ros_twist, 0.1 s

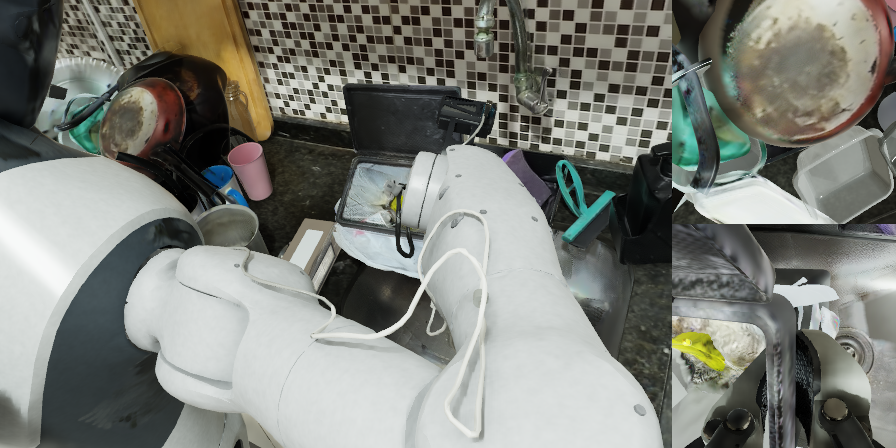R 373 -306 199, 70 28 -66, 17 -96 -23, 8. L 354 440 341, 73 -30 -61, -41 -91 -4, 121. Camera -171 -520 731, 57 46 -68, 45 -87 -21

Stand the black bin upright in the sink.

right_twist: {linear: {x: -0.017, y: -0.031, z: -0.160}, angular: {x: -0.01, y: -0.02, z: -0.37}}
right_gripper: {position: 0.000}
left_twist: {linear: {x: 0.000, y: 0.000, z: 0.000}, angular: {x: 0.00, y: 0.00, z: 0.00}}
left_gripper: {position: 0.121}
